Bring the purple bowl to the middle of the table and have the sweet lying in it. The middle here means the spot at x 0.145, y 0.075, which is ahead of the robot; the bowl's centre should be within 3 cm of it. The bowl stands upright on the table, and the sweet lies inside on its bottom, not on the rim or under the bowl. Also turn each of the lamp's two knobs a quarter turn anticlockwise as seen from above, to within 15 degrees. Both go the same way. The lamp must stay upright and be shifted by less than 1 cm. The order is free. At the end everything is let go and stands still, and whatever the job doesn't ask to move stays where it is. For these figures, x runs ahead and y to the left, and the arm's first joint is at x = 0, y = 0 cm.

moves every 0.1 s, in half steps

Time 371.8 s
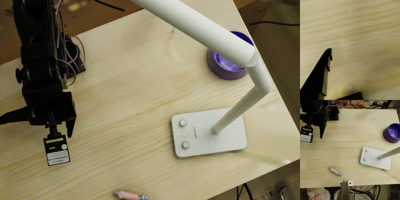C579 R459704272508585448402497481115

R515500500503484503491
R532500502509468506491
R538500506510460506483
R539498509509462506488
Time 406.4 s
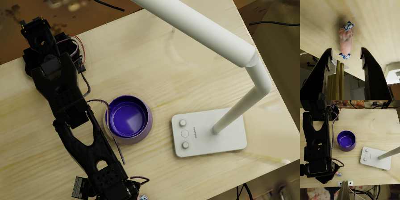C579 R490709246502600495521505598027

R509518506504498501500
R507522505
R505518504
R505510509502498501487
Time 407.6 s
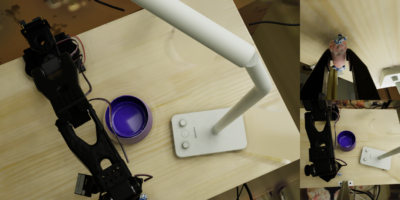C579 R490710248500600498519502598013

R505490498
R504496501
R504496501
hold
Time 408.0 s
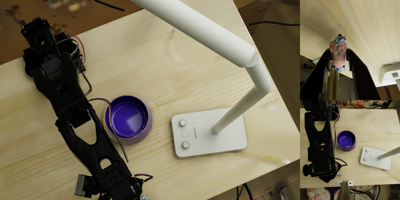C579 R491709248501600496519503598013

R504498501
hold
hold
hold
R498488527500502500490
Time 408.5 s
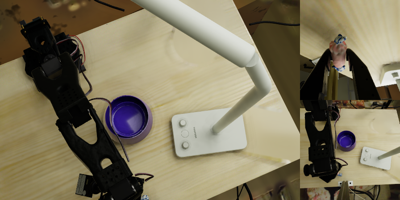C579 R491708249501600497520503598013

R496476554
R496474554500502500490
R496476554
R496474561500502500490
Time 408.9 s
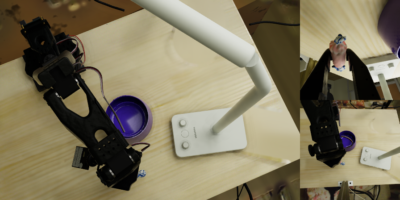C579 R490703261500600499522501598013

R498472561500502500490
R496478559
R496482554500502500490
R496486548
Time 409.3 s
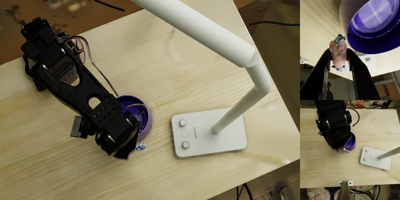C579 R490699272501600498524502597013

R499492525
R498496523
R496498526
R496498526502502501490
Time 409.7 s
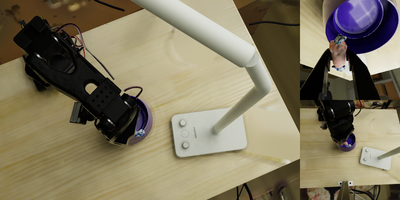C579 R490698277501600498524502597013

R498498521
R498498516
R498502516
R496504516
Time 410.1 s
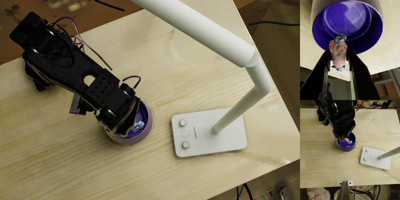C579 R489698281501600499525501597013

R497504514
R499504514
R499502508
hold
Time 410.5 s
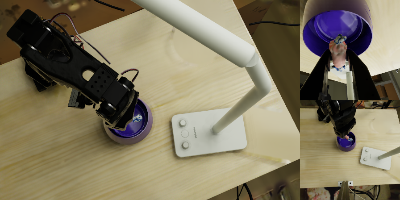C579 R488698283499600500525500597013

hold
hold
R504520500
R506536500500498500490
R503536503
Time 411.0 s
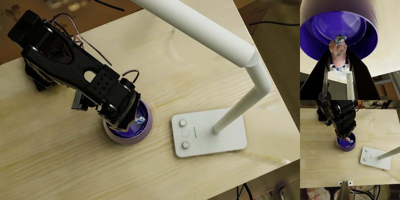C579 R490702283502600498524501597013

R501526503503498503490
R501522503
R499522502
R497520501
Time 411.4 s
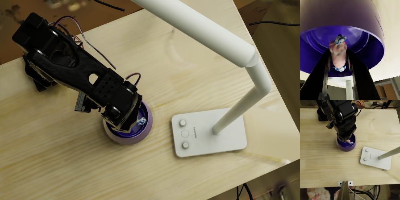C579 R490706283501600499523501597013

R497518501
R497516501
R497516501
R499516502
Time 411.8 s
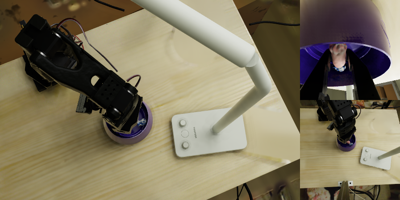C579 R490709283501600499523501597013

R498510499502500501514
R498504499502500501512
R498502499502500501510
R496504499
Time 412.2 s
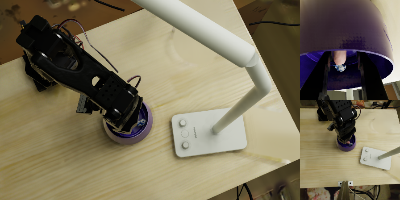C579 R490710283501600499523501597023

hold
hold
R498492499
R498482499
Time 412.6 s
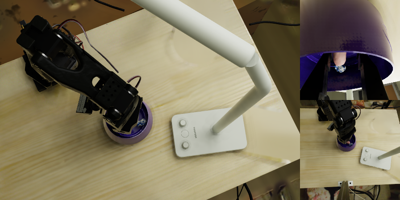C579 R490710283500600500523500597023

R499452497
R502426494
R505430493494500493510
R504444495493500491510
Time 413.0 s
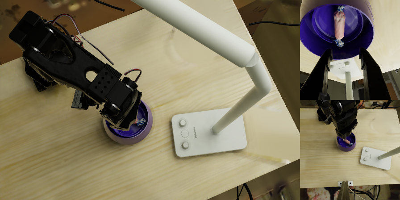C579 R490698283500600499523501597029

R501452496495500491514
R501452496495500491509
R501472496496500494506
R501490498
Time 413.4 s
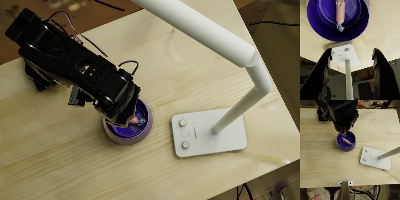C579 R490691283504600497523502597040

hold
hold
hold
hold
hold
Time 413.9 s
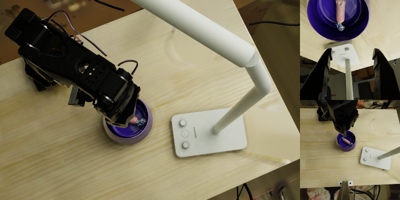C579 R490691283505600496523503597040

hold
hold
hold
hold
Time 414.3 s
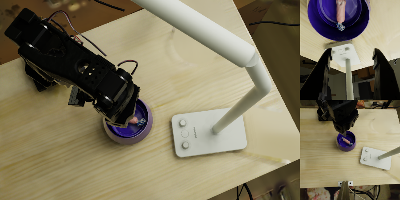C579 R490691283505600496524503597040

hold
hold
hold
hold
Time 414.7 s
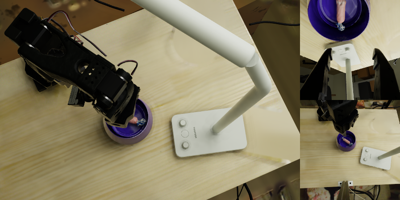C579 R490691283505600496524503597040

hold
hold
hold
hold
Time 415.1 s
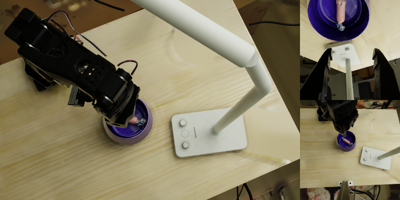C579 R490691283505600496524503597040

done
